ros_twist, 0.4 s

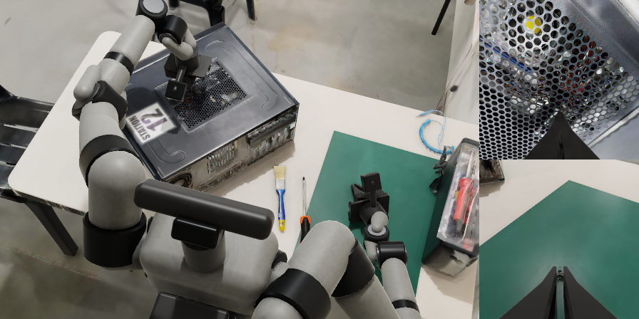R 442 -237 16, 78 47 -41, 52 -85 1, 6. L 516 231 187, 1 1 -100, -1 100 1, 0. Camera -266 -126 1242, 49 14 -86, 28 -96 0

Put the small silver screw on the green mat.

right_twist: {linear: {x: 0.000, y: 0.000, z: 0.001}, angular: {x: -0.01, y: 0.01, z: 0.00}}
right_gripper: {position: 0.021}
left_twist: {linear: {x: 0.000, y: 0.000, z: 0.000}, angular: {x: 0.00, y: 0.00, z: 0.00}}
left_gripper: {position: 0.000}
